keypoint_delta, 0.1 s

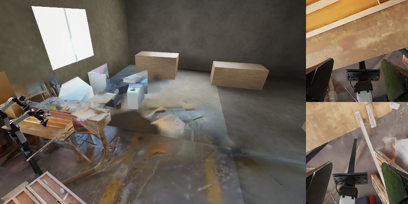R -1468 1271 1612, 26 91 33, 76 1 -65, 87. L -1936 1256 1936, 28 89 35, 82 -3 -58, 87. Camera 1556, 0 50 87, 100 0 0

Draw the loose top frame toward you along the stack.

R561517487533495508508494483
